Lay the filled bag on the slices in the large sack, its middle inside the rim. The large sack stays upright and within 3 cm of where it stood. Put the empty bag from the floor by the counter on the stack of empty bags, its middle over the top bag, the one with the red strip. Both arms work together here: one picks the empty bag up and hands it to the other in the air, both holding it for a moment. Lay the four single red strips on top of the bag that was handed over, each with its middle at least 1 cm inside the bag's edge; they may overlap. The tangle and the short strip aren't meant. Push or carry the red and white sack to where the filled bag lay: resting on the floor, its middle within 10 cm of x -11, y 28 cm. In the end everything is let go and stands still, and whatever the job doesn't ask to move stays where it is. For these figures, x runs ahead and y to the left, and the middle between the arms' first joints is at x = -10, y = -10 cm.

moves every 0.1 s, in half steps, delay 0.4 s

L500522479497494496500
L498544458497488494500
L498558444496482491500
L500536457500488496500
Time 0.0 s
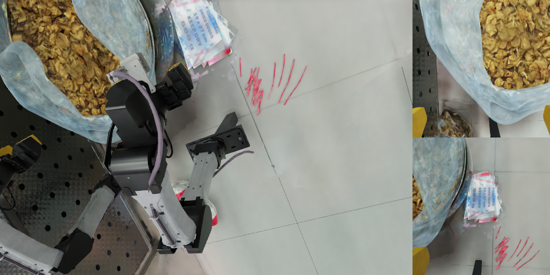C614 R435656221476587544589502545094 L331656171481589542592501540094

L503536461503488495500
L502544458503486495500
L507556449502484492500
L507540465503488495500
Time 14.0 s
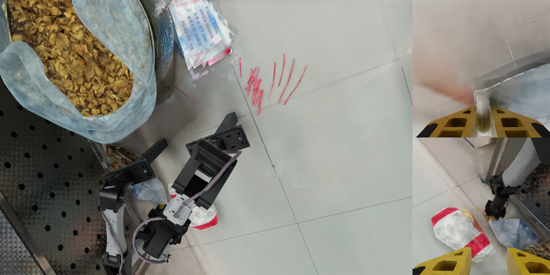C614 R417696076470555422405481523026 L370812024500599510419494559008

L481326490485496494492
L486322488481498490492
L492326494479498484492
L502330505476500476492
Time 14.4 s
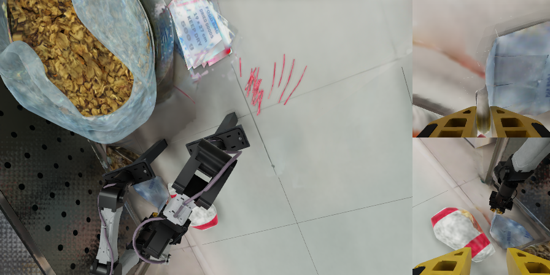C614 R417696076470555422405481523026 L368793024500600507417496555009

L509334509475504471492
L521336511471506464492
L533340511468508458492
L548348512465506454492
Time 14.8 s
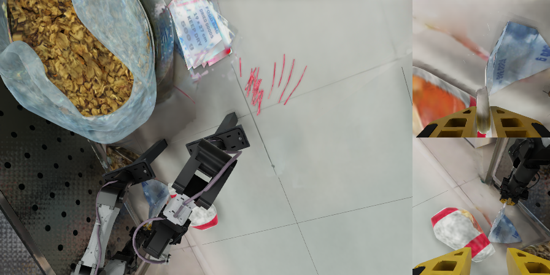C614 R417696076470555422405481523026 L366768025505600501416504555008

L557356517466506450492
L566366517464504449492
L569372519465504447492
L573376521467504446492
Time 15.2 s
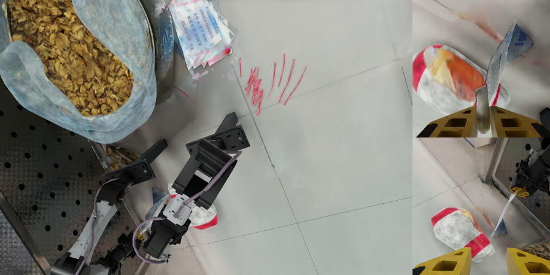C614 R417696076470555422405481523026 L369746029522597487421525556008

L573376521467502446492
L577380525467498446492
L579384531467496446492
L585390541470490446492
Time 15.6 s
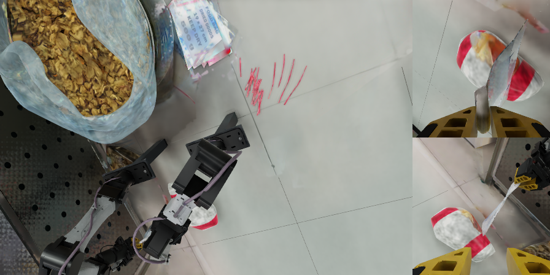C614 R417696076470555422405481523026 L378729033542586472430551550008

L586394551473484445492
L587406558478480448492
L581416561482476452492
L566432555488480459492
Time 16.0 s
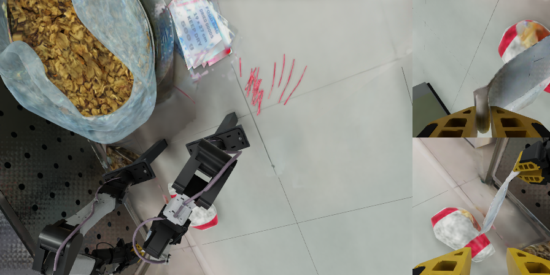C614 R417696076470555422405481523026 L388714036560569459443573539008

L561438560488478462492
L557444562492476464492
L553448562493476467492
L536458547495482475492
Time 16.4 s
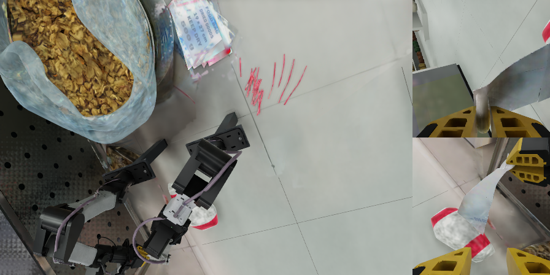C614 R417696076470555422405481523026 L399703043576549459457587524008

L531462544496484478492
L528466542496484482492
L527468544496484482492
L522470539495484484492
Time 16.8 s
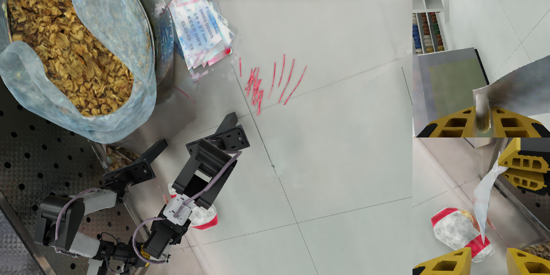C614 R417696076470555422405481523026 L407698050586537465467593517008

L518472534497486485492
L516472534496488486492
L516472534495488488492
L516474534495488488492
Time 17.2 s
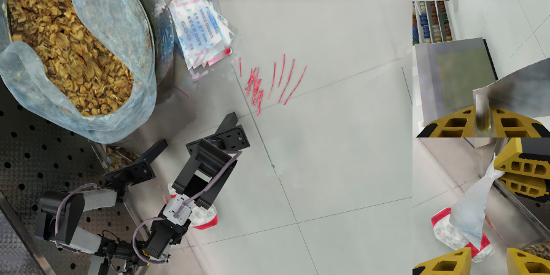C614 R417696076470555422405481523026 L410696054590531469472595514008

L515476531495488488492
L511480526497492489492
L507482522498494492492
L506484519499494493492
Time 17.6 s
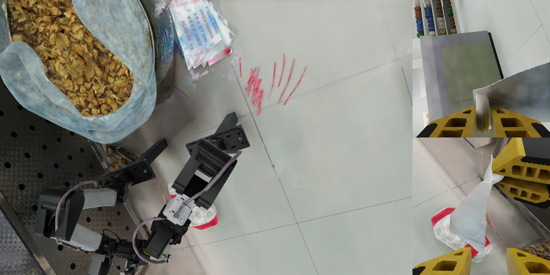C614 R417696076470555422405481523026 L412694056592528473474596512008

L505484516498494495492
L505484516498494495492
L505484516498496495492
L504486514498496495492
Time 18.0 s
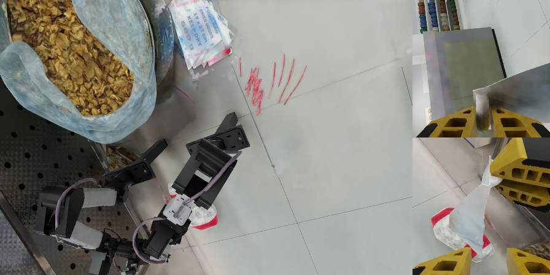C614 R417696076470555422405481523026 L413694057593526474476597511008

L502492510
L500498504
hold
hold
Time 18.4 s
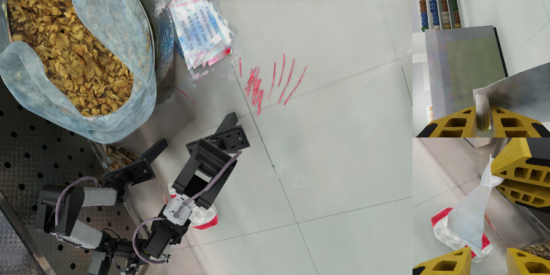C614 R417696076470555422405481523026 L413692059594524475478597509008

hold
hold
hold
hold
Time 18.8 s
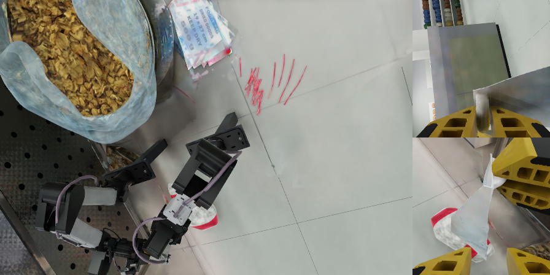C614 R417696076470555422405481523026 L413692059594523476479597510008

hold
hold
hold
hold
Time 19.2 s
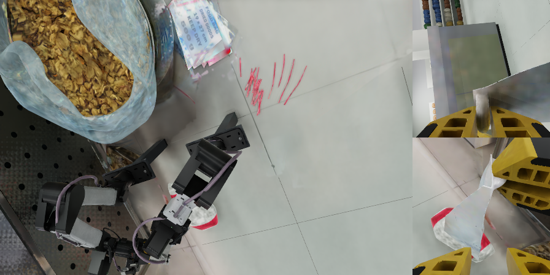C614 R417696076470555422405481523026 L413692060594523476479597510008

hold
hold
hold
hold
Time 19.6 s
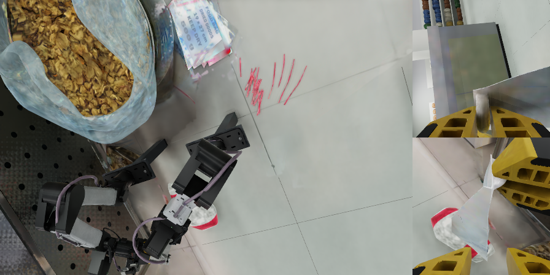C614 R417696076470555422405481523026 L413692060594523476479597510008

hold
hold
hold
hold
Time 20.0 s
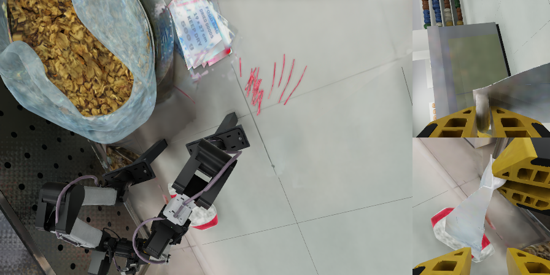C614 R417696076470555422405481523026 L413692060594523476479597510008

hold
hold
hold
hold
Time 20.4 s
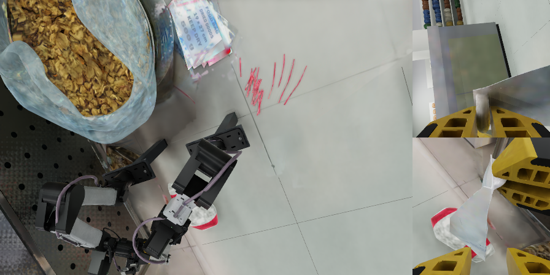C614 R417696076470555422405481523026 L413692060594523476479597510008

hold
hold
hold
hold
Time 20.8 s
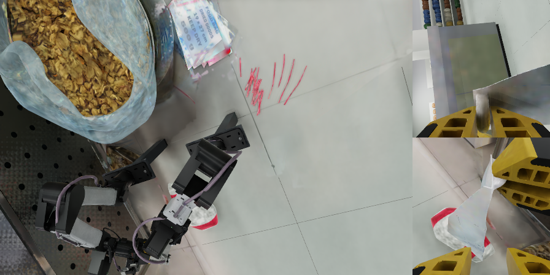C614 R417696076470555422405481523026 L413692060594523476479597510008

hold
hold
hold
hold
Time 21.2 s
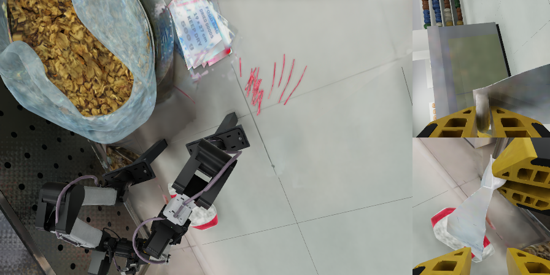C614 R417696076470555422405481523026 L413692060594523476479597510009

hold
hold
hold
hold
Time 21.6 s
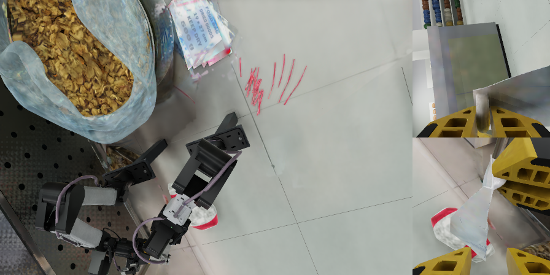C614 R417696076470555422405481523026 L413692060594523476479597510009

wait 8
R490518476
R481532458
R480550453
R490546472508500498500
R490532476
R489524474
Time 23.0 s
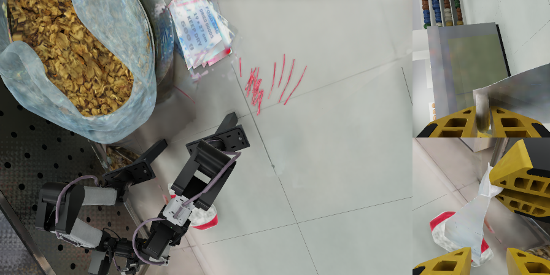C614 R416696072469552420405480524026 L413692060594523476479597510009

R487528473
R491530479
R492526485
R492522485
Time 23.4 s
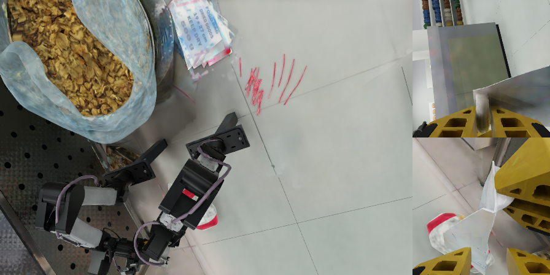C614 R414701067469553421405480523026 L413692060594523476479597510009

R494522486
R494524486
R496524486
R495520488
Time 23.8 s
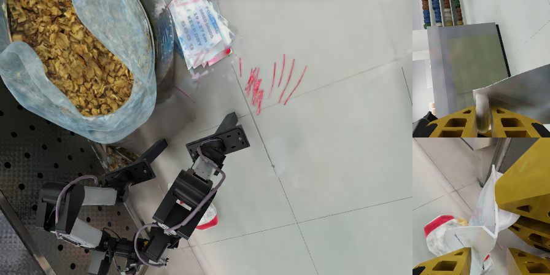C614 R412704064469554421405479523026 L413692060594523476479597510009

R498512492
R497506494
R498504495501500498475 L503498504
R498504495501500498475 L503498504
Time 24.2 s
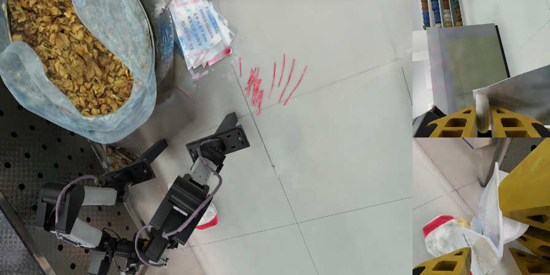C614 R411706063470555422405480523026 L413692059594524476478597510008

R499510497501500498494
R501510498
R501510498
R503508499 L503496504
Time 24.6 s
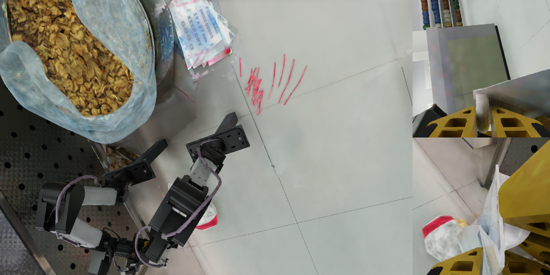C614 R411706062469554422405479523001 L413692059594524476478597510008

R502506501 L503496504
R502506501 L503494504
R502506501 L503494504
R502504501 L503494504
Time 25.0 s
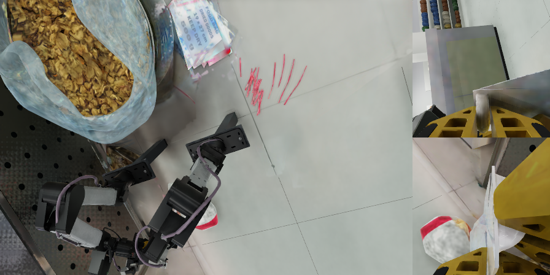C614 R411706062469554422405479524001 L413693059594525475477597510008

R504504502 L503494504
R504504502 L503494504
R502504501 L503494504
R502504501 L503494504
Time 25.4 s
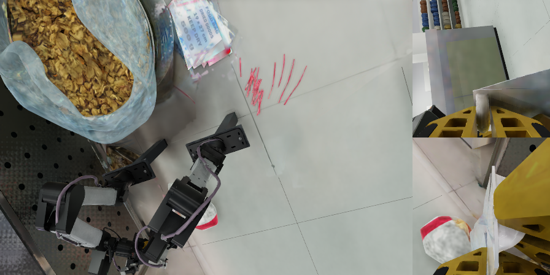C614 R411706062469554422405479524001 L413693059593525474477597510008

R502504501 L503494504
R502504501 L503494504
R502504501 L503494504
R502504501 L503494504
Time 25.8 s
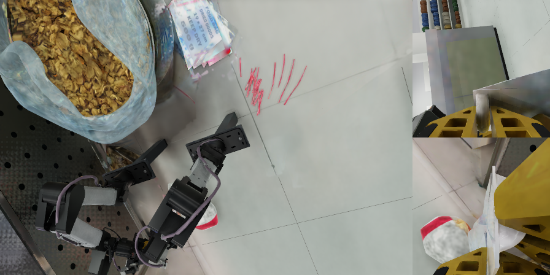C614 R411706062469554422405479524001 L413693059594525474477597510008

R502504501 L503496504
R502504501 L503496504
R502504501 L503496504
R502504501 L503496504
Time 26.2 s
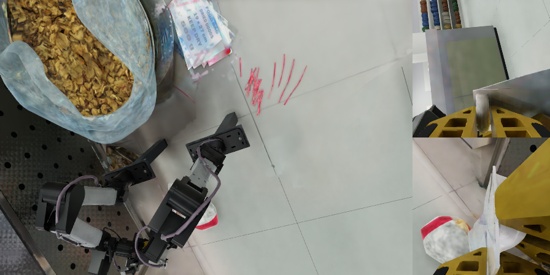C614 R411706062469554422405479524001 L413693059594525474477597510008

R502504501 L503496504
R501504503 L503496504
R501506503 L503496504
R501506503 L503496504
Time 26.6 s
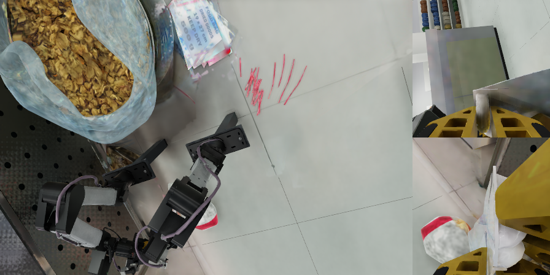C614 R411706062469554422405479523001 L413693059594524474477597510008

R501506503 L503496504
R501506503 L503496504
R501506503 L503496504
R501506503 L503496504
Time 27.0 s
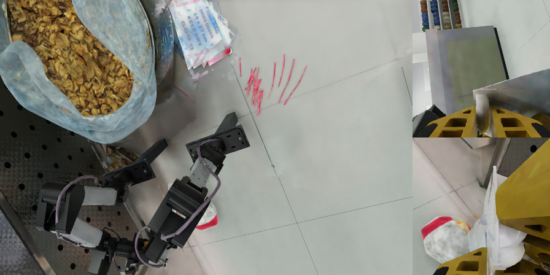C614 R411706062469554422405479523001 L413693059594524474477597510008

R501506503 L503496504
R501506503 L503496504
R501506503 L503496504
R501506503 L503496504
R501506503 L503496504
R501506503 L503496504
R501506503 L503496504
R501506503 L503496504
R501506503 L503496504499498497514
R501506503 L503496504501498498513
R501506503 L502498505501498498510
R498502504
R495500504
R493500505 L498506499
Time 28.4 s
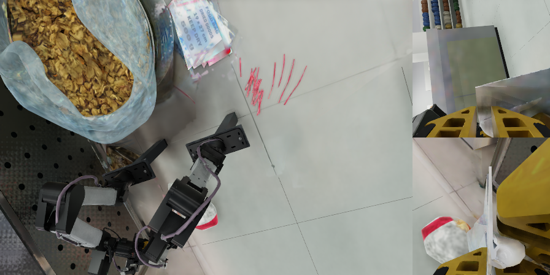C614 R411707061470555422405480523001 L413692059594523475479597509020

R493500505501506503500 L468502501500504504500
R493500505501506503500 L440498506499506506500
R494494503 L441486500483502507500
R490494531499498497500 L444476486459498510500
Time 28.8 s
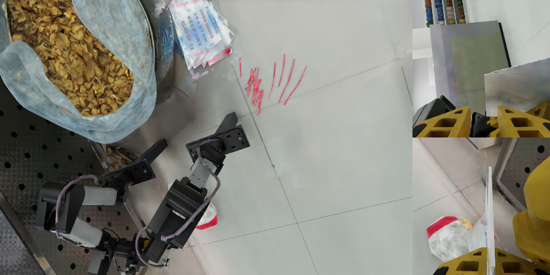C614 R413707061473555421404481520001 L414691060595521478481598509021

R486498560502490492500 L439478483451498515500
R485498583501484489500 L432486484448496517500
R504500561498480490500 L445498484443494522500
R518506560498476490500 L463508485444490524500
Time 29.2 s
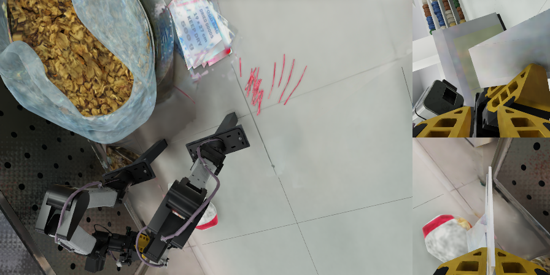C614 R411708062469556423405480523001 L406690066596521480486594531021

R523512567498476487500 L478514490453488525500
R518514582498478487500 L486516497472490523500
R522508557493480492500 L488518498485492519500
R527508555492480494500 L489518499491494518500
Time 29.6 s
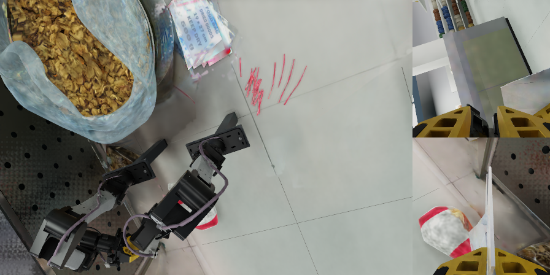C614 R405707074473558423404485523001 L399686064595517474489597522021

R529514565492484489500 L489518499493494517500
R523516580492486489500 L490518502497494514500
R524510556492486494500 L494516503501494512500
R529510552489486494500 L496512503501496507500
